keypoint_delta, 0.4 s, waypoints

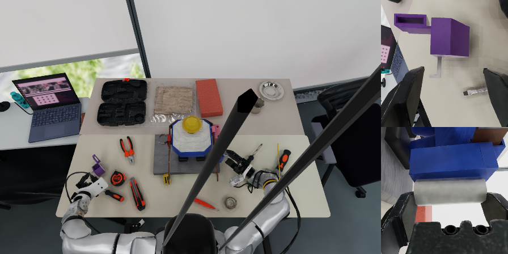R 154 865 352, -75 1 66, 1 -100 2, 64. L -416 925 265, -8 61 79, 50 71 -50, 55. Camera 981, 0 87 49, 100 0 0

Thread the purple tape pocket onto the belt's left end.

R500500516502456503501540500 L500500500498497502502503498
